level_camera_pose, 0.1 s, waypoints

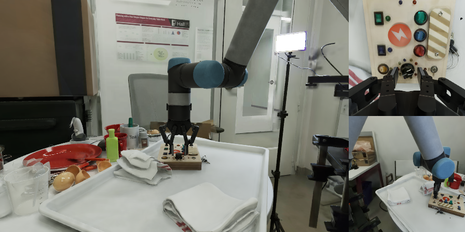R 16 233 673, 0 100 -4, 100 0 -2, 34. Camera 296, 0 17 99, 100 0 0
R504558418500600496600500498034

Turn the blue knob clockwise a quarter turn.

R504558418499600497600501498034
